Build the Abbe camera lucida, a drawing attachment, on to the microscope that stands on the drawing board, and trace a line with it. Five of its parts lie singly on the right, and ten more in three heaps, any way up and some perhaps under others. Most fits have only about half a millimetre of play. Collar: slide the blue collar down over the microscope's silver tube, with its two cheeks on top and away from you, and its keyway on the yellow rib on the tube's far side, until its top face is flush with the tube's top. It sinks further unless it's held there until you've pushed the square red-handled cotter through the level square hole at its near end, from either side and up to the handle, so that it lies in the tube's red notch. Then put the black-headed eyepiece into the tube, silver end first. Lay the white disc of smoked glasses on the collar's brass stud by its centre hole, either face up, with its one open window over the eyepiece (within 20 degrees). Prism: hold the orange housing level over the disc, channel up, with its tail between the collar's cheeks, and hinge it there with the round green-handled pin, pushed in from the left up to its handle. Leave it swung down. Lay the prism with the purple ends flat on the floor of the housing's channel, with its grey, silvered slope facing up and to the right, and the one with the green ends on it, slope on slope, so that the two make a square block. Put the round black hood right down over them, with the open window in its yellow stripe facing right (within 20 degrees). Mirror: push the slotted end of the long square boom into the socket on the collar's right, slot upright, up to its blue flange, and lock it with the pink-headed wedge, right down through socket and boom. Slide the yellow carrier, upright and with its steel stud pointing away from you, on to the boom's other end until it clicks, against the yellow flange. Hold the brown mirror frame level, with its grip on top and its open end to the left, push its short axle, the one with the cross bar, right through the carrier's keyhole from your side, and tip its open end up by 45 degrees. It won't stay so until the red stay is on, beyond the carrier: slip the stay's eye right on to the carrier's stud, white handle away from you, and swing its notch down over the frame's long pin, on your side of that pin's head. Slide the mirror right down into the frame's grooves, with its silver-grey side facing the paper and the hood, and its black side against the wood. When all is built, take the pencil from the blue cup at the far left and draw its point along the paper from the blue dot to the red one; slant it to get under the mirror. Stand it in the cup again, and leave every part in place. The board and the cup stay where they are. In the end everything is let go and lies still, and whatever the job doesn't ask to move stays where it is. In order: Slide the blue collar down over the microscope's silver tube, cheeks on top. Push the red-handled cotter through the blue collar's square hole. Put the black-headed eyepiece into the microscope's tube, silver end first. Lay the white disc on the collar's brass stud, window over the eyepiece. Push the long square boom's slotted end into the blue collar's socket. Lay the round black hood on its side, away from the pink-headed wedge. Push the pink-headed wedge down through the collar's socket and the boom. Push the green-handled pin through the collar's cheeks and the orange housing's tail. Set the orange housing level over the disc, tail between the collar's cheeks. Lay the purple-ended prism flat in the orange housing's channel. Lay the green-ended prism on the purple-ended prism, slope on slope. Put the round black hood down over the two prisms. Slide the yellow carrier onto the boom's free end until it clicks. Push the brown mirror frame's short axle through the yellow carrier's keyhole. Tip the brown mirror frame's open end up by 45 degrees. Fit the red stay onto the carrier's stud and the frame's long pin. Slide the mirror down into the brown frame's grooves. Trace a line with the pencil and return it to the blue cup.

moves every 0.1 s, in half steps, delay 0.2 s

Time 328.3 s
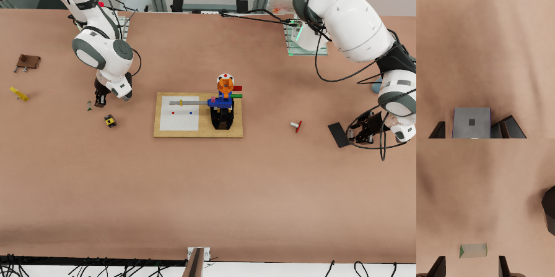C570 R379714372440580492512500401055e377562430 L658724337483599504475500403056e586603401

R473498497496500509500
R478496497495500508500
R479494496496498507500
R479492496496498507500
R479492498496498507500
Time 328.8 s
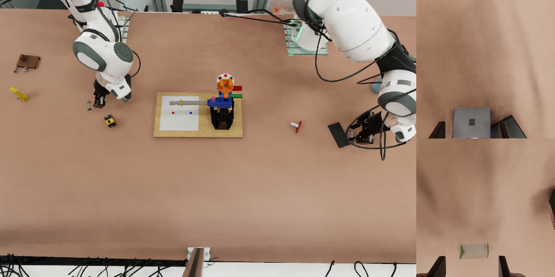C570 R377716372439579493512500401055e377563428 L658724337483599504475500403056e586603401

R481494500497500505500
R487496501
R492498504
R497498505
R498500506
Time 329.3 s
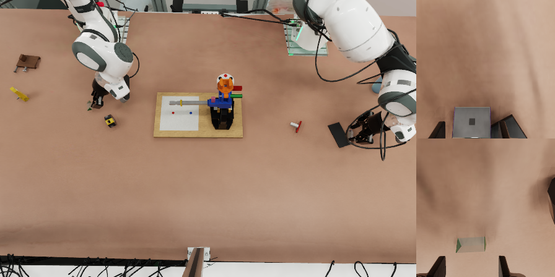C570 R375715371437577491513499401055e377563428 L658724337483598504475500403056e586603401

R501498506
R501498506
R502498504
hold
hold
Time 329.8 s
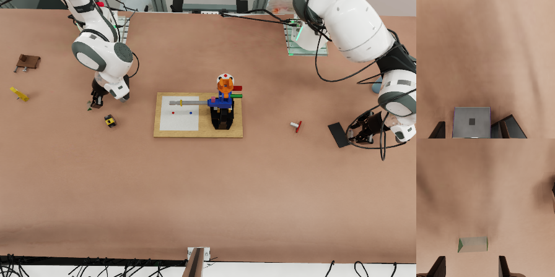C570 R375715372437577491513499401055e377563428 L658724337483598504475500403056e586603401

R498496499
R498496499
R499496497
R501496498
R501496498
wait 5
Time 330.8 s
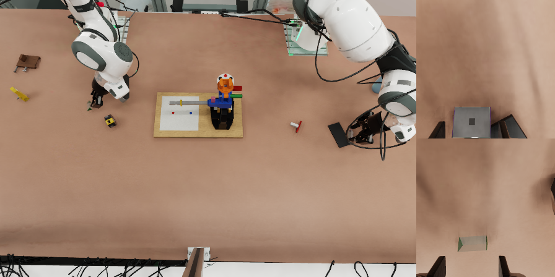C570 R375715372437577491513499401055e377563428 L658724337483598504475500403056e586603401

hold
R494508501500496500500 L499500502500498500460
R489514502500492500500 L499500502500498500460
R483524503500488500500 L499500502500498500460
R478534505501488498500 L499500502500500500462
R476540503501492498500 L502500501500500500462
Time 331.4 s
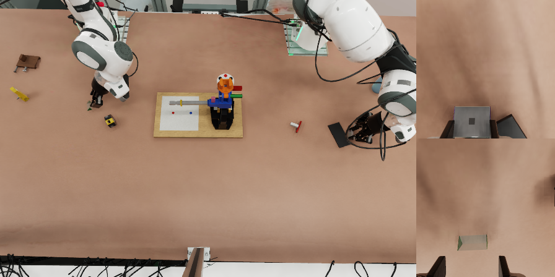C570 R374715372436576489516499401055e377563428 L657724337483598504475500403038e586603401

R476542501502494497500 L502500501500500500462
R485538497 L502500501
R488538497
R491536496
R492538495
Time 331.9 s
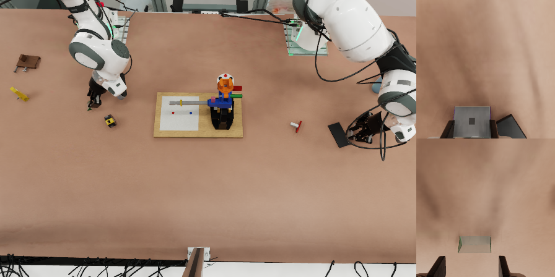C570 R370718373437576485522499403055e376563427 L657724337483598504475500403038e586603401

R493534496
R492536495
R493536493
R493534493
R496532492
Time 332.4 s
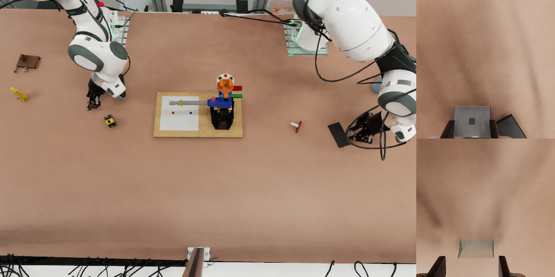C570 R368720373437576485523499403055e375564425 L657724337483598504475500403038e586603401

R498528492
R501526491
R502524489
R502524489
R502522489
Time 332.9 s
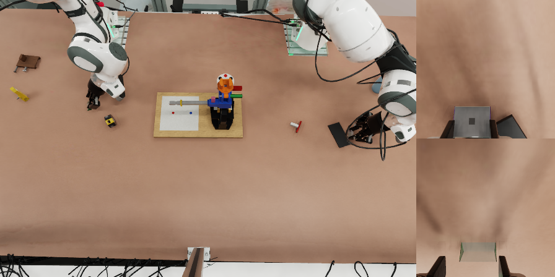C570 R367722373437576485523499403055e375565424 L658724337483599504475500403038e586603401

R503516492
R503510495
R502502497
hold
R500494500
